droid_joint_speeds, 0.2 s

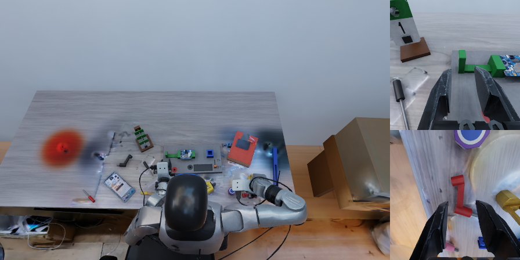R joints -29 -103 55 -42 22 36 43, 147 -252 47, -1 2 -100, 100 -8 -1, 33. L joints 7 30 -24 -33 -28 19 38, 291 140 60, 96 5 -27, 5 -100 0, 27. Camera -99 -28 1049, 50 3 -87, 2 -100 -2

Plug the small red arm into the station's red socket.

[0.06, 0.23, 0.09, 0.12, -0.16, 0.05, -0.07, 0.60, 0.00, 0.00, 0.00, 0.00, 0.00, 0.00, 0.00, 0.66]
